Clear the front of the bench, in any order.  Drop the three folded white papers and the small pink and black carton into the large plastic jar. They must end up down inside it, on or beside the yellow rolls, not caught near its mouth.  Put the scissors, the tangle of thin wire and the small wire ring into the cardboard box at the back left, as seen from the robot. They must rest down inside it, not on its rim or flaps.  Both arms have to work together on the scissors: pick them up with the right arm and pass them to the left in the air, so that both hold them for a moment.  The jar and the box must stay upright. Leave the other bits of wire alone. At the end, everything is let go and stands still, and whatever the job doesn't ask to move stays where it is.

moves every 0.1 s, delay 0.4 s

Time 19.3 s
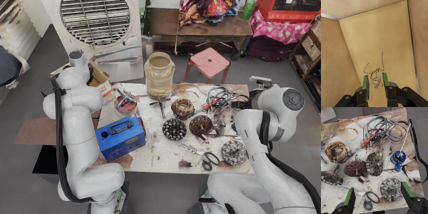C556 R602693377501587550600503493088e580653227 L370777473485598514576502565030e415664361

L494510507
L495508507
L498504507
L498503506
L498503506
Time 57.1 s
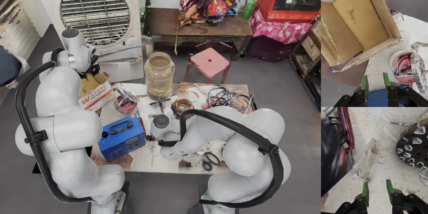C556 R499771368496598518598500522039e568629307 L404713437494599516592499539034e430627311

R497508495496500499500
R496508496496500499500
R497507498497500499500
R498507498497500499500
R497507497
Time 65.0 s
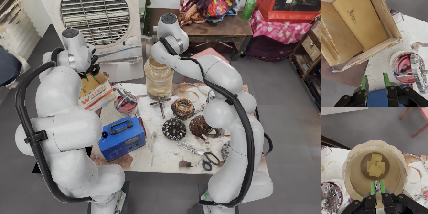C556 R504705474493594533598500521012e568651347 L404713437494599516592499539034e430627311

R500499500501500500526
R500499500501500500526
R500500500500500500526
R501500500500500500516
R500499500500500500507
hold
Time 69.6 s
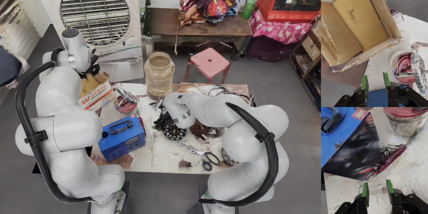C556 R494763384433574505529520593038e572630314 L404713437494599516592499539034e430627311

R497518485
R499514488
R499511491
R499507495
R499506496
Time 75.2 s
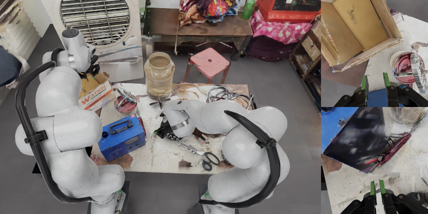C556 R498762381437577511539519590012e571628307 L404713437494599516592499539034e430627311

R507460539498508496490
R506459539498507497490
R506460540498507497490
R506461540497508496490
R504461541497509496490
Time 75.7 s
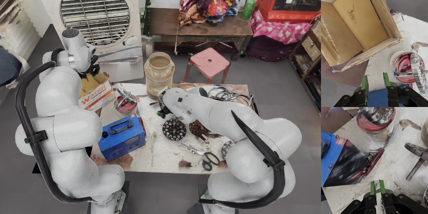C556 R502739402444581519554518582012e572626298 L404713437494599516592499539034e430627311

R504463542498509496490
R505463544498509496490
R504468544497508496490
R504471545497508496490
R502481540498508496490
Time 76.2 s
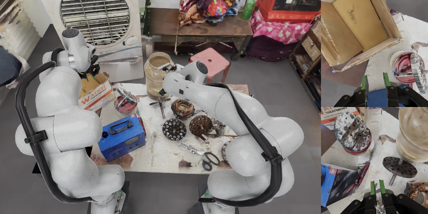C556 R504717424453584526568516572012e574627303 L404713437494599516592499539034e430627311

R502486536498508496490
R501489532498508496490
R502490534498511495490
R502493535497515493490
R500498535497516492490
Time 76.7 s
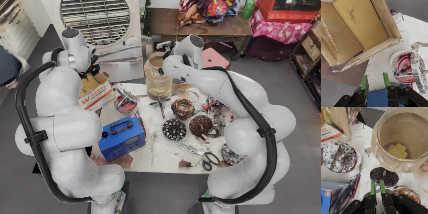C556 R504704445463588530579513560012e576631318 L404713437494599516592499539034e430627311

R501499532497514493490
R501500523498510496490
R501501517498507497490
R502502515499506497490
R501503515499506497490
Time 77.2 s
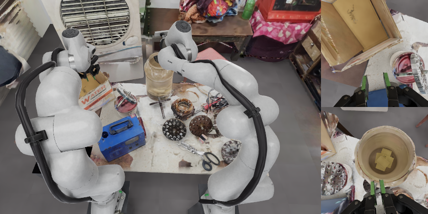C556 R505701462480592534592506538012e573639332 L404713437494599516592499539034e430627311

R500502512499505497490
R501501508499503498490
R501500507499503498490
R502502506
R500502506499502498490
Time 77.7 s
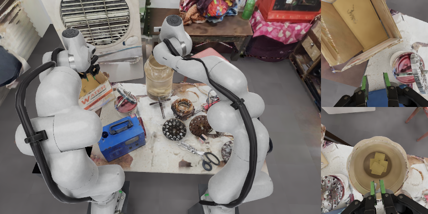C556 R504702470488593534596502527012e569646341 L404713437494599516592499539034e430627311

R501502507499503499490
R501501506499503499490
R500501503
hold
hold
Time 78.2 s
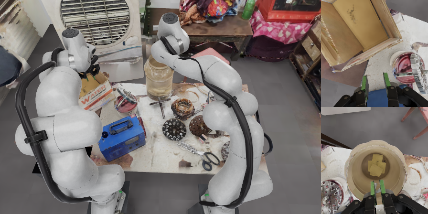C556 R504702473492594534597500523012e566649344 L404713437494599516592499539034e430627311

hold
hold
hold
hold
R501499500500500500526
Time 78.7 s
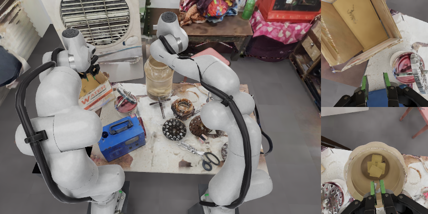C556 R504703474493594533598500521012e565651346 L404713437494599516592499539034e430627311

R500499500500500500526
R500499500500500500526
R500500500500500500516
R500500500500500500507
hold
hold
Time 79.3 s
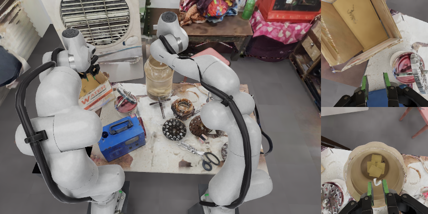C556 R504702474493594533598500522031e565651346 L404713437494599516592499539034e430627311

hold
hold
hold
hold
R506501489500500500520
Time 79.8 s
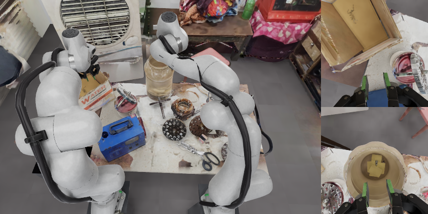C556 R504703474493594533598500522038e565651346 L404713437494599516592499539034e430627311

R510502478500500500520
R515504468500500500517
R515506466500500500507
R515509467
R515510468
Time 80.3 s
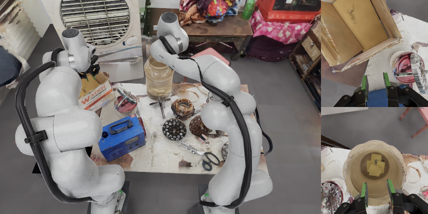C556 R507703470493594533598500521051e567647342 L404713437494599516592499539034e430627311

R515511468
R515512469
R516514470500503501500
R517515471499506502500
R516516472498507502500
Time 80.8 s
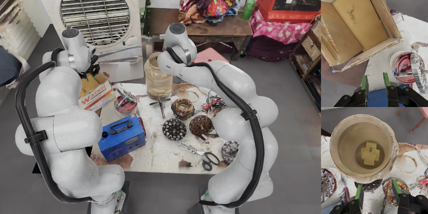C556 R515706454493594533598499521059e572635326 L404713437494599516592499539034e430627311

R516517473498507502500
R516519474498507502500
R517520474499507501500
R516520475499507501500
R516521476498507501500
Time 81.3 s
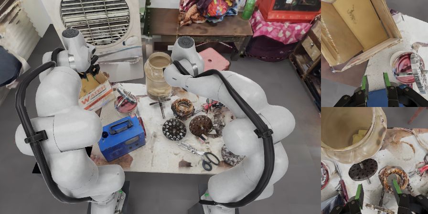C556 R524714440494595530599503511059e575629313 L404713437494599516592499539034e430627311

R516521477498507502500
R516521478498507502500
R516521476499507502500
R516522477499507501500
R516522477498507501500
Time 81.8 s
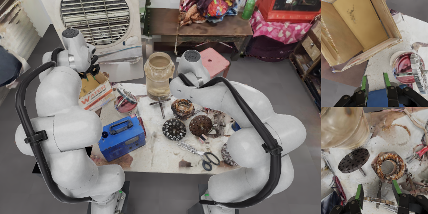C556 R533725427496596527600505498059e576627304 L404713437494599516592499539034e430627311

R516522477498507502500
R517521478498507502500
R517522477499507501500
R515522477498507501500
R515521478498507502500
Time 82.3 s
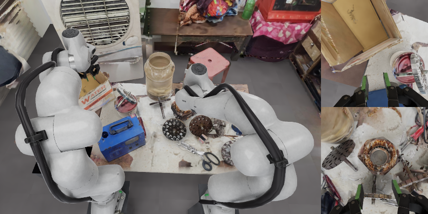C556 R542736416496597523598507484059e577626297 L404713437494599516592499539034e430627311

R517521478499506502500
R517521477499505501500
R516522476499505501500
R516521478499506501500
R516522478499506501500
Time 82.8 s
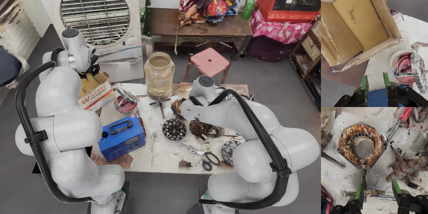C556 R551748404496598520595509471059e578625293 L404713437494599516592499539034e430627311

R516522477499505501500
R516521478499506501500
R516521478498506501500
R516522478498506501500
R514521480499506502500
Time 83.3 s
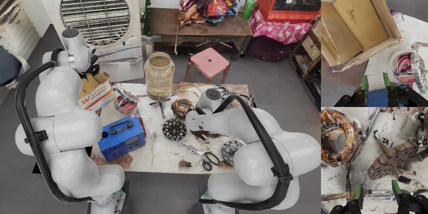C556 R560760392497599517591510461059e578625291 L404713437494599516592499539034e430627311

R513519483499505501500
R511515486499503501500
R508511489499502501500
R506510491500502501500
R503507494
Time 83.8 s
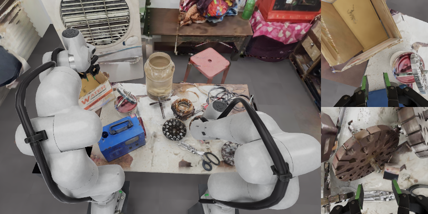C556 R569770381496599514586510450059e579625292 L404713437494599516592499539034e430627311

R502506496
R503505496
R503506496
R503506496
R502506496
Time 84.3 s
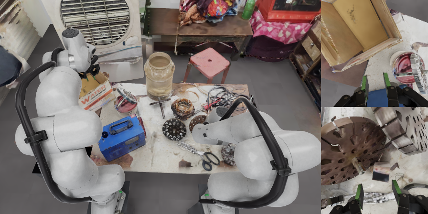C556 R572774377496599513584510447059e580625294 L404713437494599516592499539034e430627311

R502505495
R501503497
hold
hold
hold
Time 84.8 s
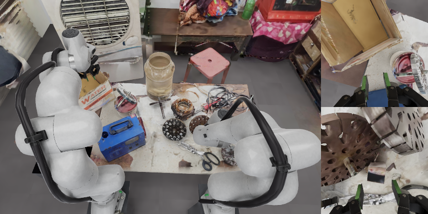C556 R574777375496599513584510447059e580625296 L404713437494599516592499539034e430627311

hold
R499509502
R499516504500498500500
R499518505
R500511504
R500506502
R499507501
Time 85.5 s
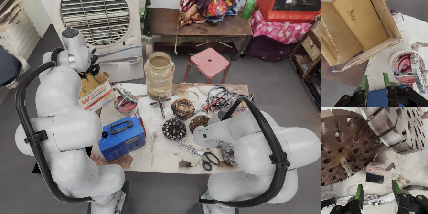C556 R573780375496599513585510449059e580626299 L404713437494599516592499539034e430627311

R499509501
R499508502
R500505501
R499505501
R499506501
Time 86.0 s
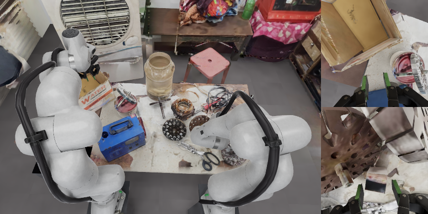C556 R573785376496599513585510449059e579628309 L404713437494599516592499539034e430627311

R499504501
hold
hold
hold
R500499500500499500460
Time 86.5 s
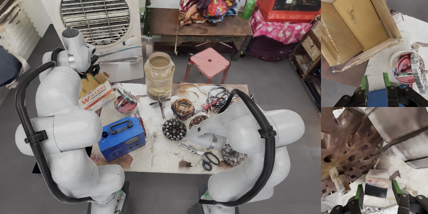C556 R573788377496599513585510449059e579629313 L404713437494599516592499539034e430627311

R500499500500499500460
R500499500500500500460
R500499500500500500460
R500500500499500500460
R500501500499500500460
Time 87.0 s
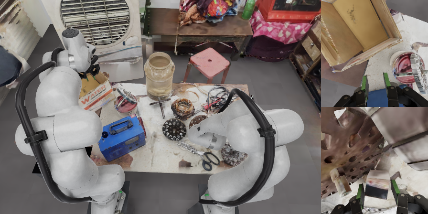C556 R573788377496599513586511449046e579629314 L404713437494599516592499539034e430627311

R500501500500500500460
hold
hold
hold
hold
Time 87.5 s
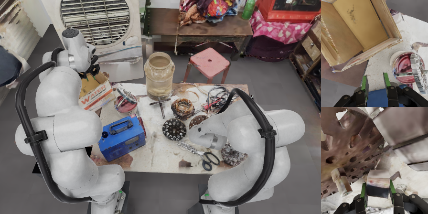C556 R573788377496599513586510449043e579629313 L404713437494599516592499539034e430627311

R500490494
R499479488
R494456486501498499490
R490443488501496499490
R484440498502493498490
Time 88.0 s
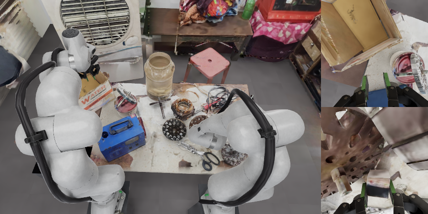C556 R573787376496599513586510449043e579628306 L404713437494599516592499539034e430627311

R480444506503491498490
R477449517503490498490e502509457
R477450521503489498490e506507473
R478452528503491498490
R478455530502493499490
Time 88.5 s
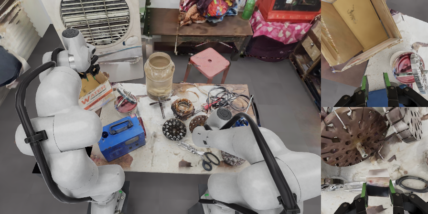C556 R567761374497599516591510459041e578626275 L404713437494599516592499539034e430627311

R478458534501494499490
R477459537501494499490
R478461540502494498490
R478462541502495498490
R478463541502494499490
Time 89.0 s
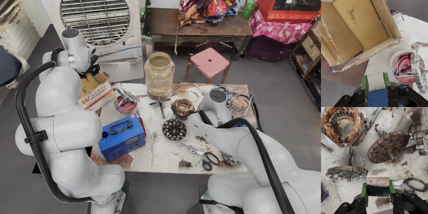C556 R555737387496598521596509474041e579628268 L404713437494599516592499539034e430627311

R478463542501494499490
R479463541502494498490
R478463542502493498490
R480470535502494499490
R484477530501495499490
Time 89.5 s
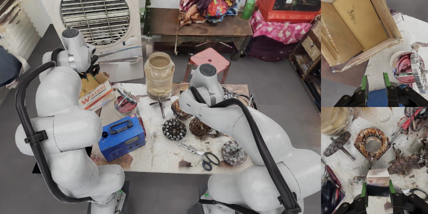C556 R542718408496597524599508486041e577626281 L404713437494599516592499539034e430627311

R486482526501496499490
R483482528501496499490
R483483530501496499490
R483485530501495499490
R483487530502495499490
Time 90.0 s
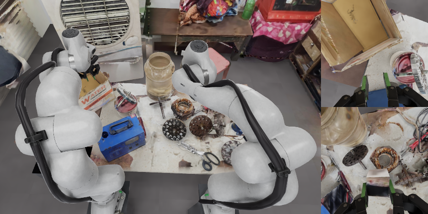C556 R532705426495596527600506496041e576626297 L404713437494599516592499539034e430627311

R483489530502495499490
R482490530502496499490
R482492531501495499490
R482493532501495499490
R482496532501495499490
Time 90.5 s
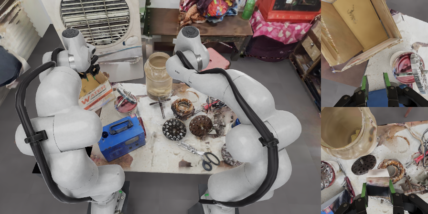C556 R524699441494595529600504504041e575629312 L404713437494599516592499539034e430627311

R482498532502495499490
R482498530502495499490
R483499527502496499490
R489498518
R491497514501498499490
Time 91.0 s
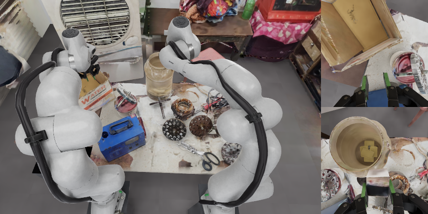C556 R514698457493595531599503513041e573636328 L404713437494599516592499539034e430627311

R492497513
R491499514501498499490
R493500512
R495497508500498500490
R495496506
